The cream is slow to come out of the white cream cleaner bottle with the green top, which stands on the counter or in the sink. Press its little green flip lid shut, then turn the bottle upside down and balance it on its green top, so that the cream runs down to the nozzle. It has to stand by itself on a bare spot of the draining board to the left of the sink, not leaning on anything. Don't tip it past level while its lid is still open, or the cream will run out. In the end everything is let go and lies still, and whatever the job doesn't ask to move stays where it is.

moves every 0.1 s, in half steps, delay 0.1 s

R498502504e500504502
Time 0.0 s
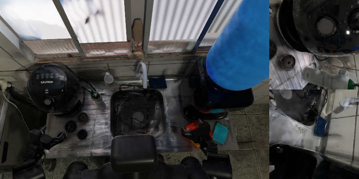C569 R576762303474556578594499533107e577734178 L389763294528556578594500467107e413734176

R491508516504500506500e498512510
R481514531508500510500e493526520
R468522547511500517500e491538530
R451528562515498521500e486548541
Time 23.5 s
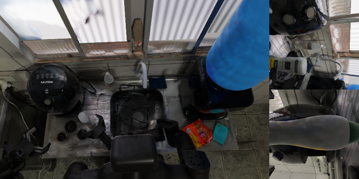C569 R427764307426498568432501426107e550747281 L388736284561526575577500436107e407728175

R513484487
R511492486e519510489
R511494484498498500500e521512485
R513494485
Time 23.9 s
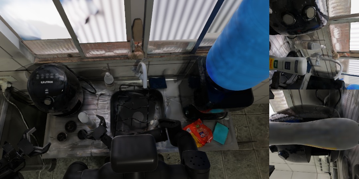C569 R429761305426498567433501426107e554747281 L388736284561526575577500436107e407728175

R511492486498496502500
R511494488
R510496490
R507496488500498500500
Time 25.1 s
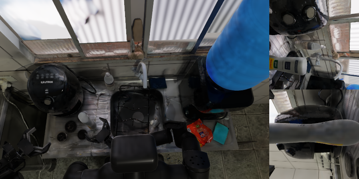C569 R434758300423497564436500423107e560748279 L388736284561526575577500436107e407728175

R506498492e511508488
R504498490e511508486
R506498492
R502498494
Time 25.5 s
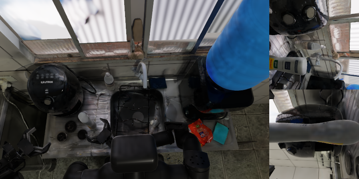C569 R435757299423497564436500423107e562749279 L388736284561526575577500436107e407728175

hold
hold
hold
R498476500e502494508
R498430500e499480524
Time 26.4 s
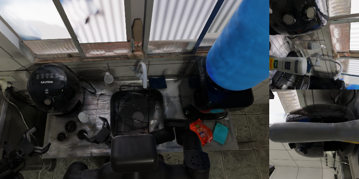C569 R436745299423497564436500423107e562746282 L388736284561526575577500436107e407728175

hold
hold
hold
hold
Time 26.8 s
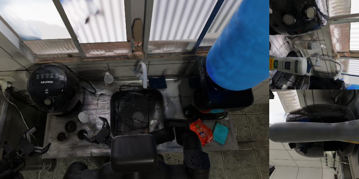C569 R436745298423497564436500423107e562746282 L388736284561526575577500436107e407728175

hold
hold
hold
hold
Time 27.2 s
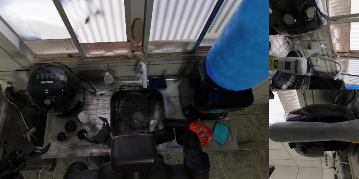C569 R436745298423497564436500423107e562746282 L388736284561526575577500436107e407728175

hold
hold
hold
hold
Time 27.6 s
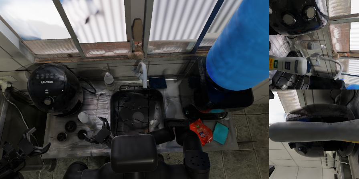C569 R436745298423497564436500423107e562746282 L388736284561526575577500436107e407728175

done
